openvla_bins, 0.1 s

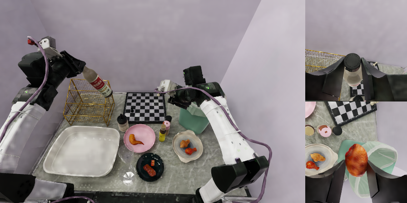R 136 -7 685, -33 6 94, 29 -94 16, 42. L -336 -174 617, 8 -74 67, 95 -14 -28, 32. Camera 803, 2 -70 -71

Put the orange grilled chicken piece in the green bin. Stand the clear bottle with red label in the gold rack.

138 124 127 131 126 134 0 119 126 130 126 127 127 0
